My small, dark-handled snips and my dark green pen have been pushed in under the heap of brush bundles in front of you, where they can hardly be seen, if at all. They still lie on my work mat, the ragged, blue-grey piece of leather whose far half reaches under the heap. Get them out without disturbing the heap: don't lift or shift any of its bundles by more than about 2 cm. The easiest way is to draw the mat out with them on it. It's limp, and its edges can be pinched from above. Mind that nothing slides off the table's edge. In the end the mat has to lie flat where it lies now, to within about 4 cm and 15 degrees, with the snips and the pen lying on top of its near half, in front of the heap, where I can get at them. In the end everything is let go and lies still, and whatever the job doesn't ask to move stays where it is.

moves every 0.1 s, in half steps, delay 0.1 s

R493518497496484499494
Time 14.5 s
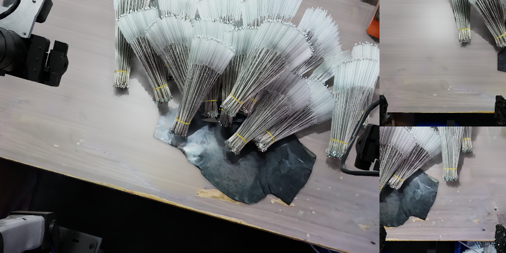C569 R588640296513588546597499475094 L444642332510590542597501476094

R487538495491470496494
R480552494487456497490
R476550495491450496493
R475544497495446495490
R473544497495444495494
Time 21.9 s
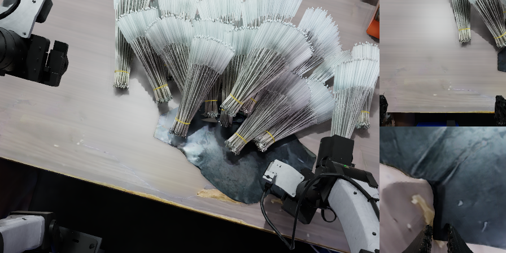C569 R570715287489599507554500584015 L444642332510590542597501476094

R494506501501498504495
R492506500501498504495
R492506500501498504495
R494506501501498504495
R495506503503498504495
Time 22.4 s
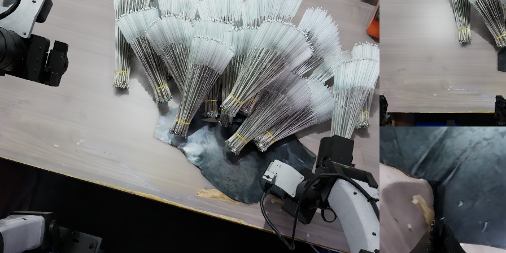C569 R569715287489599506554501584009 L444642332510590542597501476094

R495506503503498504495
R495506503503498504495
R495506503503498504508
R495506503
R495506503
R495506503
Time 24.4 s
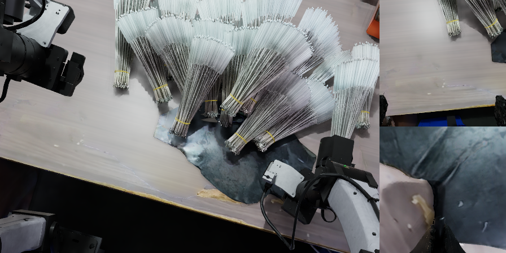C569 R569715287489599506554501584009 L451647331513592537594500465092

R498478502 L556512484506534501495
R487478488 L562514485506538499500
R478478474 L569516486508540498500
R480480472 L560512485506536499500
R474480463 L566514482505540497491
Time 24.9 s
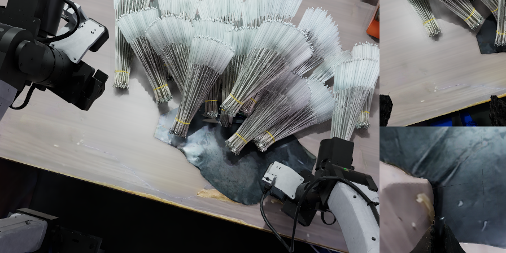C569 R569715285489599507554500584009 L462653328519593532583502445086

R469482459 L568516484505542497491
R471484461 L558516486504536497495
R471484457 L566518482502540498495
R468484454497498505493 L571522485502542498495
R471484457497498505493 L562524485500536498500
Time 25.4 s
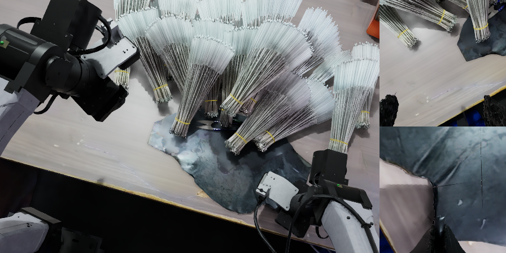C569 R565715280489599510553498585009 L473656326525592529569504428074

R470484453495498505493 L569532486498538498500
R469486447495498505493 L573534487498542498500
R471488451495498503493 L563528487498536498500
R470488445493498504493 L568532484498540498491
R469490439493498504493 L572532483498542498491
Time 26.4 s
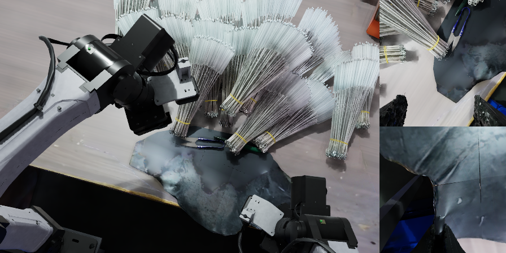C569 R556713268488599511551497586009 L497669320531594513530503405059

R497492474492502502493 L574522483499544496500
R500492480494502501493 L564516485497538496500
R500492480 L569514486499538496491
R500492480 L565506489501536494491
R499492484 L569506486501536494495
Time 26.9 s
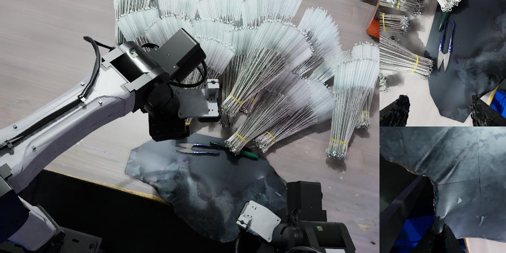C569 R555713265487599509551499586009 L508676318530595504508501400053

R500494490 L551504489499528494500
R499496494 L543502491497524495495
L539498492497522495495
R499496504 L541498490497522495500
R499498506 L538500486497522495500
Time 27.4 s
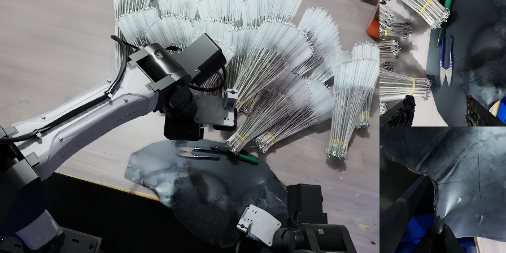C569 R555713263487599506551501586009 L515679317530595500494502400046

R499498506 L532500485497520495500
R499498506 L532498487497518495500
R499498506 L532498489497516495500
R499498506 L532498489497516496500
R499498506 L529498490495514497500
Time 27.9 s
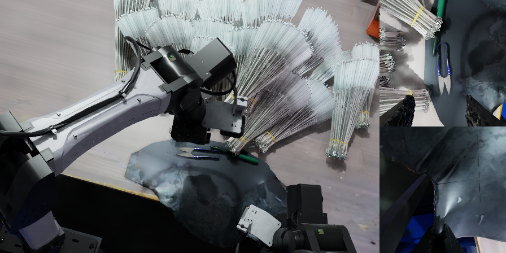C569 R555713262487599506551501586009 L519681315530595497486501401046

R499498506 L523494491495512495500
R499498506 L514492491495508497500
R499498506 L512492489495508497500
R499498506 L510492490495506497500
R499498506 L510492490495506497500
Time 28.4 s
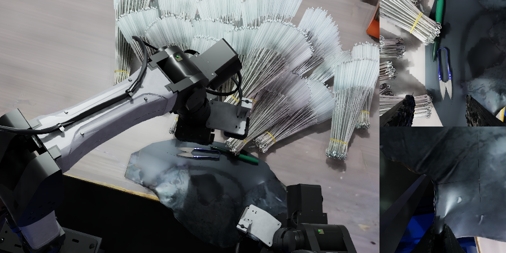C569 R555713262487599506551501586009 L521681316530595496483502402046

R499498506 L508494490495506497500
R499498506 L504498489496504499500
R499498506 L500502492
R499498506 L497502495
R499498504 L495502497
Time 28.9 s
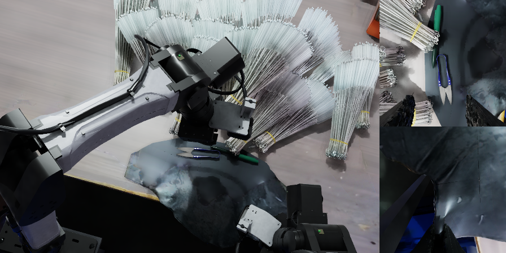C569 R555713263487599507551501586009 L523680315533594495480501402046

R499498504 L496502499
R499500504 L496502499
R499500504 L496502499
hold
hold
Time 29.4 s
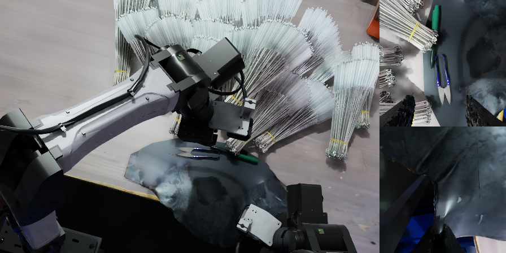C569 R555712263487599507551501586009 L523680314532594494480501402046

hold
L496530501500492502500
L496560499500486502500
L494566499500486502500
L501572504504484497500
L511566516509482492500
L511554516511484494500
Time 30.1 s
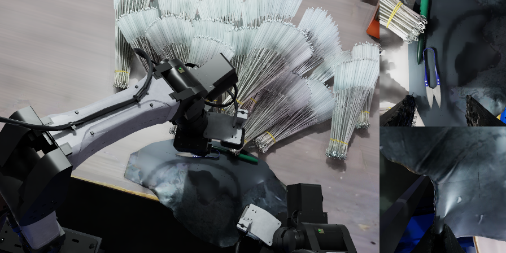C569 R554713263487599507551501586009 L520691312529595491484495401046

L512548518511484494500
L515544521513486493500
L508550519511486496500
L506544517510488498500
L506540517510490498500
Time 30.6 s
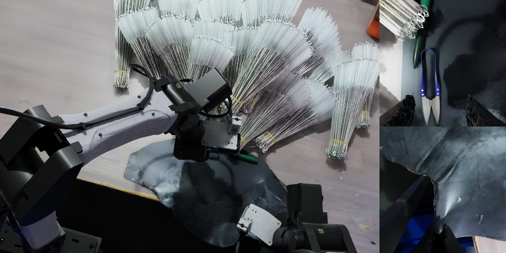C569 R554713263487599507551501586009 L520700312531595493490496401046

L505536515508492498500
L503534514508492498500
L502532512508492498500
L502530512508494498500
L502530512508494500500
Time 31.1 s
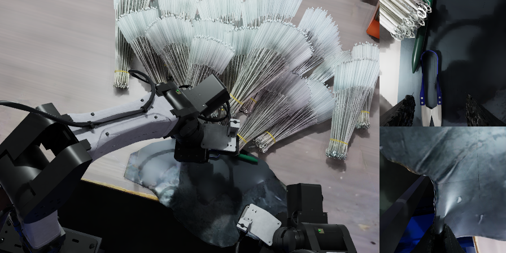C569 R554713263487599507551501586009 L521705312532595495492497400046

L500530512506494501500
L500526510506494501500
L498520511506494501500
L498514511506494501500
L498514509506494501500
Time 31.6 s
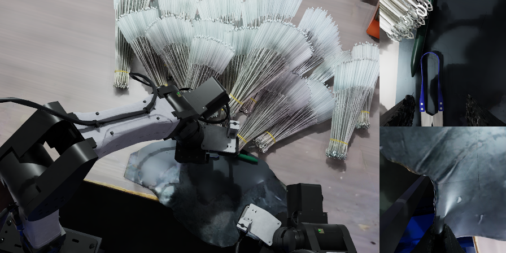C569 R554712263487599507551501586009 L521707313532594495492497400046

L498514509506494501500
L498514509506494501500
L498510509506496501500
L500504508
L501502504
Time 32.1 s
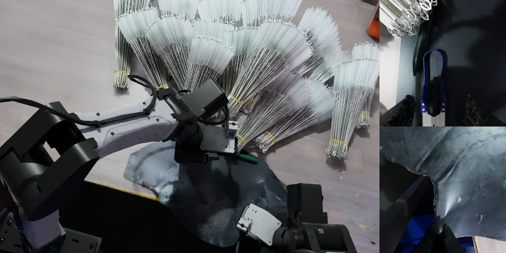C569 R554712263487599507551501586009 L521709313532595497494499400046

hold
hold
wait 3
L498506502
L499514506
L499520506
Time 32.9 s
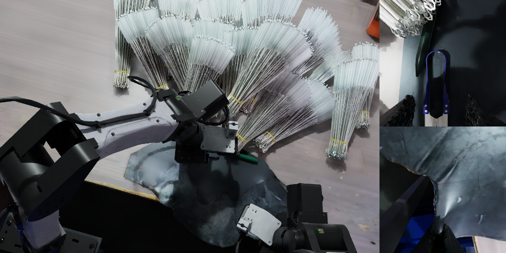C569 R554712263487599507551501586009 L521709314532595499494501400046

L499524506
L499518504
L501514506
L502514508
L499514506
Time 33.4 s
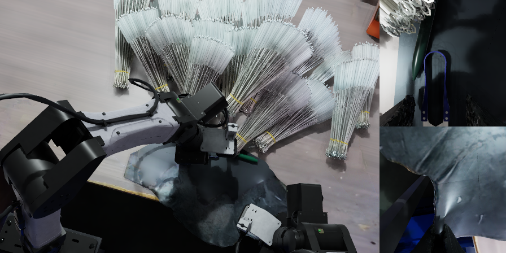C569 R554712263487599507551501586009 L521712314532595499494500400046

L499518504
L499518504
L499516504
L499512504
L499512504498500500495
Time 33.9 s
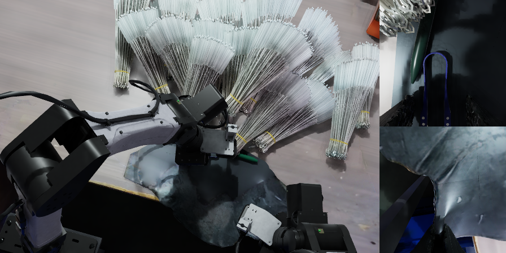C569 R554712263487599507551501586009 L521714314532595499494501400046

L498512502498500500495
L498512502498500500495
L498512498498500500495
L496512499496500501495
L495512497496500503495
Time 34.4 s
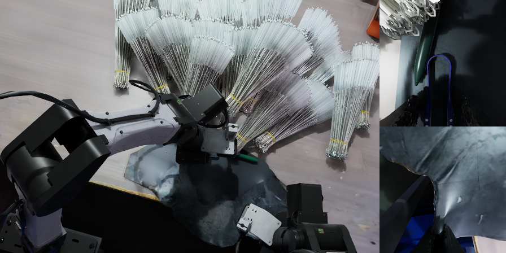C569 R554712263487599507551500586009 L522714315533594500495502400038

L495512497496500503495
L495510497496502503495
L493512495496502503495
L493512495497502505495
L493512493497502505495
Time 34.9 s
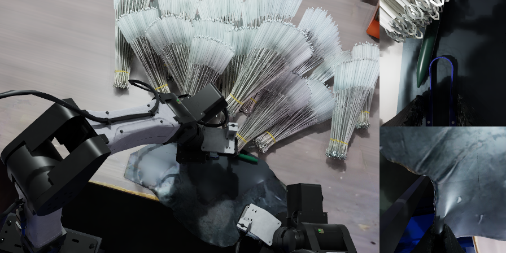C569 R554712263487599507551500586009 L522714315534594500495502400030

L491512494497502505495
L491512494497502505495
L490512492497502505495
L490512492497502505495
L488512492497502507495
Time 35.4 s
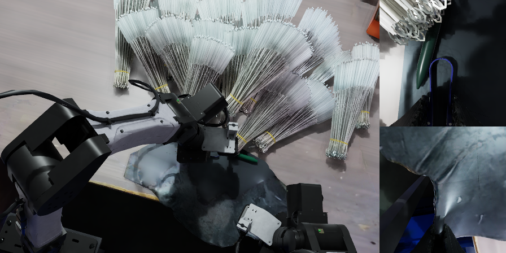C569 R554712263487599507551500586009 L523714315535594500495502400022

L488512492495502507495
L488512490495502507495
L488510492497500507495
L490510492497500505495
L488510492497500505495
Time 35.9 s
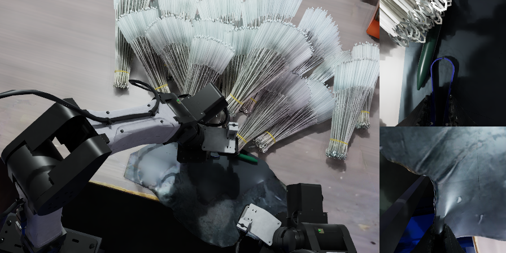C569 R554712263487599507551500586009 L523714315535594500494502400017

L488510492495500507508
L488512490495500507500
L488510492495500507500
L488510492497500507500
L488510492497500505500
L488510492497500505500
L488510492495500507500
L488510490495500507500
L488510492495500507500
L490510492497500505500
L488510492497500505500
L488510492497500507500
L488510490495500507500
L483490487495500507500
L480468484495500507500
L466452472497504505500
L451438459497506507500
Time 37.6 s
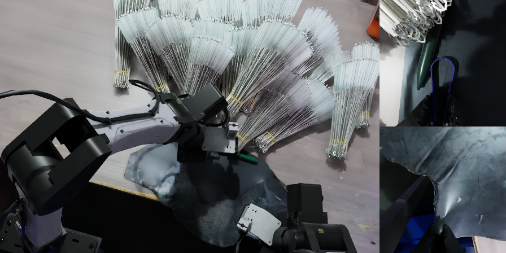C569 R554712263487599507551500586009 L523714315535594500494502400017

L431436441497512505500
L430434439500518500500
L450442455503518495500
R490500502 L454454456503524493500
R481500506 L451464453502530491500
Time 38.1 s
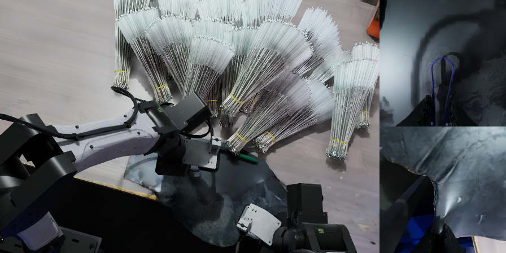C569 R554712263487599507551500586009 L511710305528596495487499401017

R479500506 L453466452502528491500
R476498511 L458468454502530489500
R474496514 L465474458503528487500
R479496515 L475476468501524487500
R477494519504506497493 L485482477503518487500
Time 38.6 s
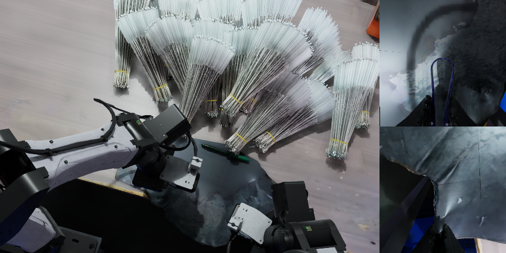C569 R550713264486599506549502587009 L500712296526596489471497404017

R475494519504508497493 L495486485503516487500
R481494518504506497493 L500482490505512487500
R480492522506508499493 L507486496505508487500
R475490528508506500493 L509492496502504489500
R472490530509504502493 L507498496502504489500
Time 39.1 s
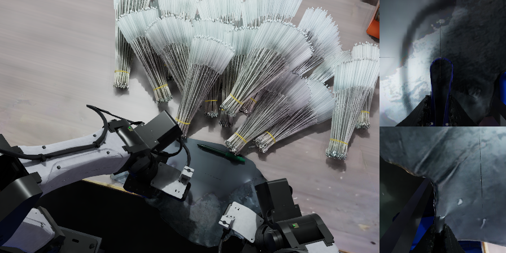C569 R547714263489599503551503586009 L497714294526596488465498406017

R472488532509502506493 L507498494500504492500
R468486535512502508493 L507498494500504492500
R463486536512500510493 L505498495501502494500
R459486539515500511493 L505498497501502494500
R454484542515498513493 L505498497501502494500
